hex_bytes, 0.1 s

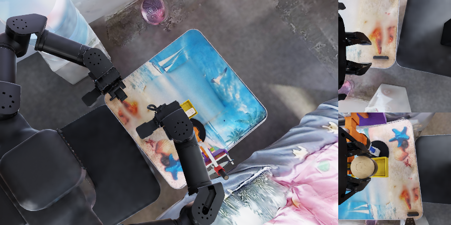R 2 1300 128, 2 100 2, -52 0 85, 52. L -233 1407 260, 0 100 -8, -66 6 75, 46. Camera 1497, 0 99 12, 100 0 0

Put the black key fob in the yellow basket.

800800800800800800E308048118137E47E980D910
